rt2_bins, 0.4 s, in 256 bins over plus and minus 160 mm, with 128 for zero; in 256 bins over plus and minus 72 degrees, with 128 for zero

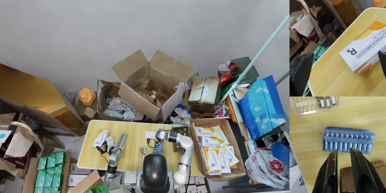R 262 -18 180, 3 15 -99, 99 -14 1, 14. L 235 382 144, 46 81 -36, 66 -58 -48, 81. Camera -87 45 1249, 57 3 -82, 5 -100 0

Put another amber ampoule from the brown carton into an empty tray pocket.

0 128 127 128 128 128 128 215 128 128 128 128 128 128 0
